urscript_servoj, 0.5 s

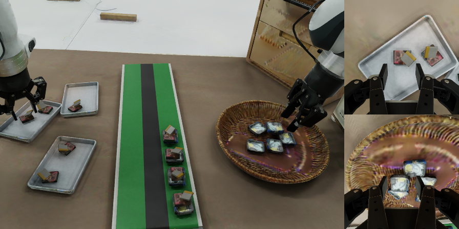R joints -15 4 11 -131 22 131 75, 516 -341 58, 0 30 -95, -100 5 2, 51. L joints -10 4 3 -134 14 146 -56, 548 359 41, 16 15 -98, 64 -77 -1, 48. Camera 6 -17 516, 75 -3 -66, -1 -100 3
servoj([-0.2676, 0.0648, 0.1930, -2.2871, 0.3800, 2.2815, 1.3142]) # right
rq_move(108) # right
servoj([-0.1722, 0.0634, 0.0475, -2.3436, 0.2520, 2.5541, -0.9791]) # left
rq_move(117) # left

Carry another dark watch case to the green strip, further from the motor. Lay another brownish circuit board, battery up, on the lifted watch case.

servoj([-0.2534, 0.1080, 0.2027, -2.3094, 0.3932, 2.3697, 1.3020]) # right
rq_move(110) # right
servoj([-0.1770, 0.1008, 0.0551, -2.3720, 0.3045, 2.6360, -1.0439]) # left
rq_move(116) # left
